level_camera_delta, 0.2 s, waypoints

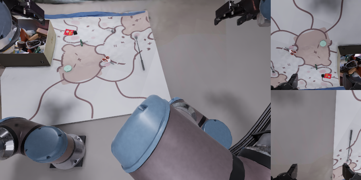R 362 320 500, -4 88 47, -100 -2 -5, 88. L -360 320 460, -1 88 47, -100 0 -3, 88. Camera 741, 3 86 51, 100 -4 0

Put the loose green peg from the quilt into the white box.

L500520521499505502500
